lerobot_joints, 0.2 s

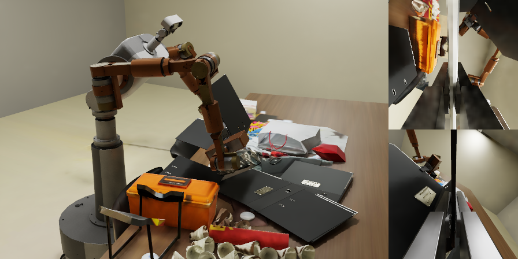R joints 54 71 -90 -83 90 -87 -18, 713 -191 306, 3 100 0, 85 -3 52, 2. L joints 21 59 -51 -103 -112 34 -31, 605 61 242, -2 -100 0, 21 -1 98, 2. Base. Camera 1024 -1719 902, -28 90 -34, 95 30 0
{"right_j1.pos": 53.9, "right_j2.pos": 71.1, "right_j3.pos": -89.8, "right_j4.pos": -82.8, "right_j5.pos": 90.2, "right_j6.pos": -87.2, "right_j7.pos": -17.9, "right_grip.pos": 2, "left_j1.pos": 21.0, "left_j2.pos": 58.8, "left_j3.pos": -51.1, "left_j4.pos": -103.2, "left_j5.pos": -112.1, "left_j6.pos": 34.2, "left_j7.pos": -30.9, "left_grip.pos": 2, "forward.pos": 0.0, "left.pos": 0.0, "turn_left.pos": 0.0}

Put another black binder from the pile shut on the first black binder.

{"right_j1.pos": 54.1, "right_j2.pos": 70.8, "right_j3.pos": -89.4, "right_j4.pos": -84.2, "right_j5.pos": 89.8, "right_j6.pos": -86.7, "right_j7.pos": -27.7, "right_grip.pos": 0, "left_j1.pos": 21.0, "left_j2.pos": 58.9, "left_j3.pos": -51.0, "left_j4.pos": -103.2, "left_j5.pos": -112.1, "left_j6.pos": 34.2, "left_j7.pos": -30.9, "left_grip.pos": 0, "forward.pos": 0.0, "left.pos": 0.0, "turn_left.pos": 0.0}
